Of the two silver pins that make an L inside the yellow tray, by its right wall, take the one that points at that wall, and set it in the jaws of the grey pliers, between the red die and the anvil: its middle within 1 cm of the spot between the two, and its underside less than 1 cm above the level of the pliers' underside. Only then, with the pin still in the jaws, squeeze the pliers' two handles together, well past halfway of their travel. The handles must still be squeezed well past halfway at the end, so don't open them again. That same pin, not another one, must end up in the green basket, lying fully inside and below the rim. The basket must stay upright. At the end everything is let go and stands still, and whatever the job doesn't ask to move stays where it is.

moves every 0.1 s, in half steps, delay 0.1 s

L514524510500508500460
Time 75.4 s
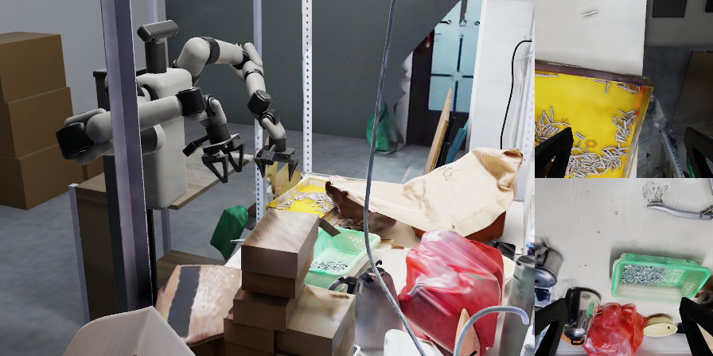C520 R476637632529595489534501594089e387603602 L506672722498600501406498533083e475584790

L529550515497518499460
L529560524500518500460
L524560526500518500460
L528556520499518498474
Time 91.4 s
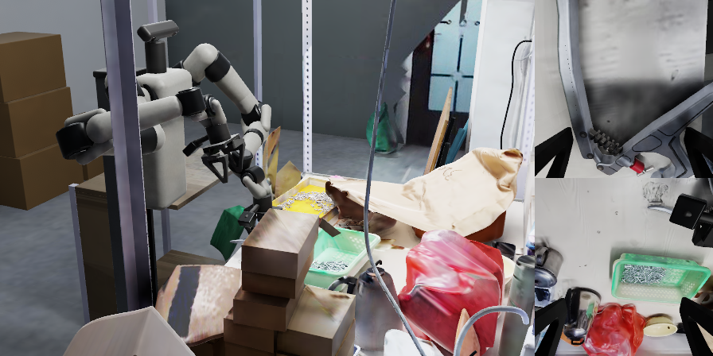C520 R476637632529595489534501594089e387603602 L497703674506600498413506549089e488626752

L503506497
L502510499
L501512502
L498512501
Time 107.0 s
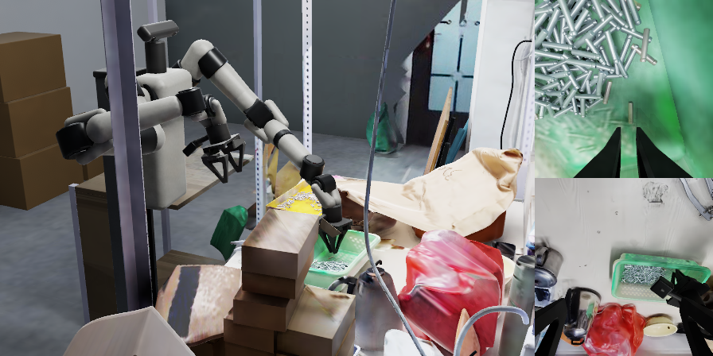C520 R476637632529595489534501594089e387603602 L547701651507600493433510574013e492617722

hold
hold
hold
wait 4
L497456503500500500517
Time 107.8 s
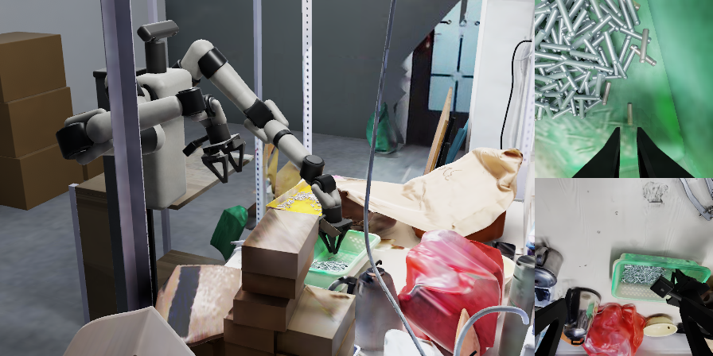C520 R476637632529595489534501594089e387603602 L546702651506600493433509574013e492616724

L494410506499500498517
L496380512501500497510
L504384522
L500438523
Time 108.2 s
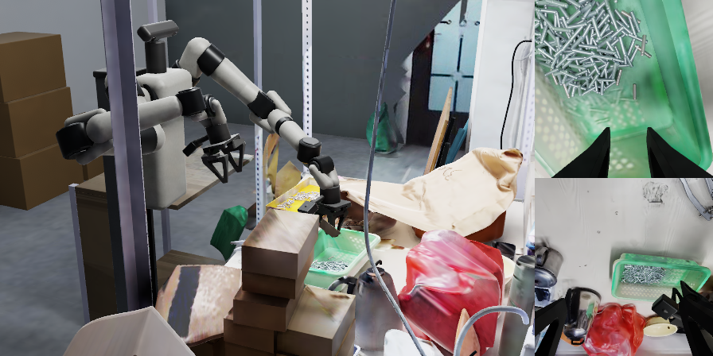C520 R476637632529595489534501594089e387603602 L545681650508599491434512574029e495611730

L499484515
L491512512504498505500
L491512510502498506500
L494508508
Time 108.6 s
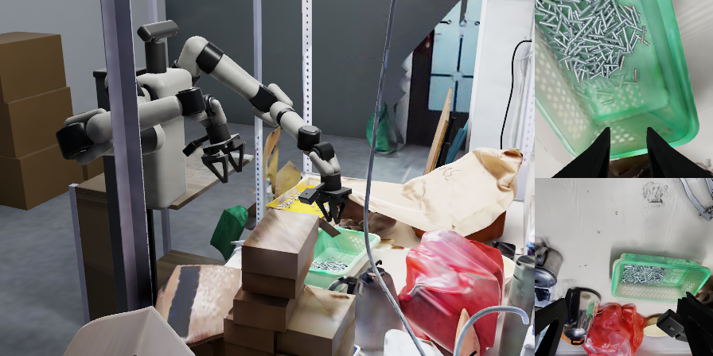C520 R476637632529595489534501594089e387603602 L546678651509599491434512574029e496608732

L494508508
L496506508
L498504505
hold
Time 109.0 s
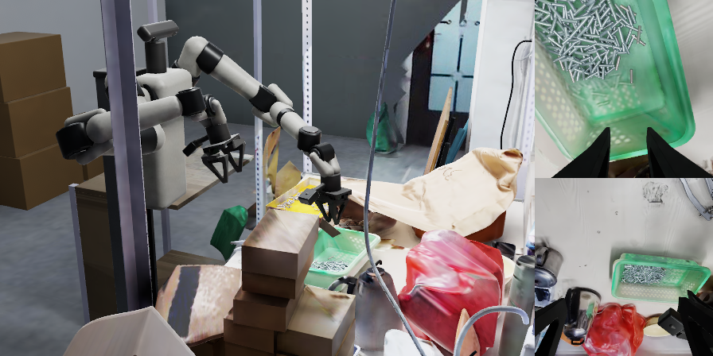C520 R476637632529595489534501594089e387603602 L545679652507599492434511574029e496608733

hold
hold
hold
hold
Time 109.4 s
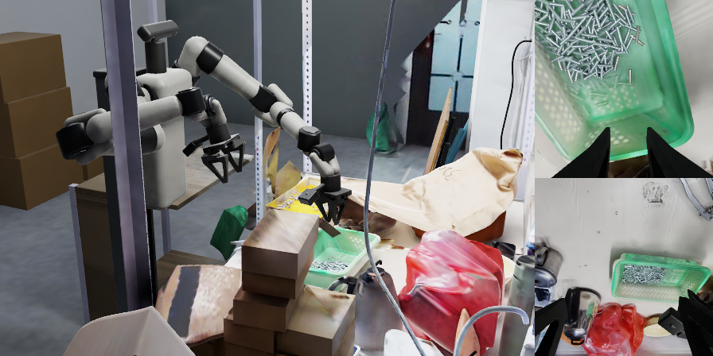C520 R476637632529595489534501594089e387603602 L545679652507599492434511574029e496608733

hold
hold
hold
hold
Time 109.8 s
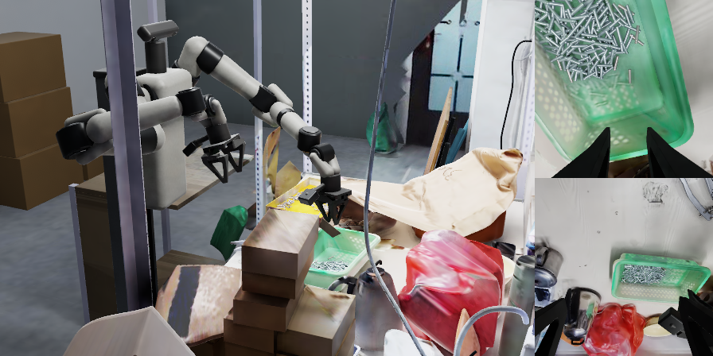C520 R476637632529595489534501594089e387603602 L545679652507599492434511574029e496608733

hold
hold
hold
hold
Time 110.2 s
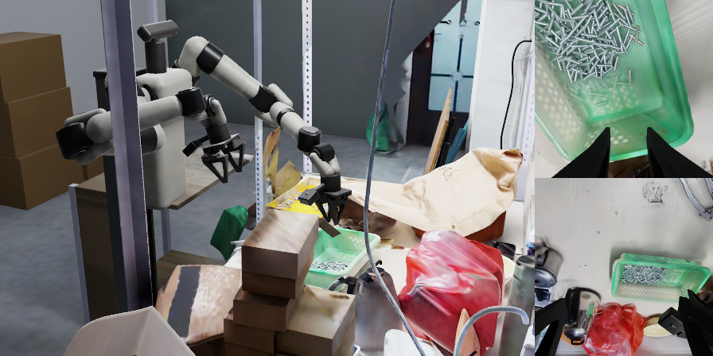C520 R476637632529595489534501594089e387603602 L545679652507599492434510574029e496608733

done
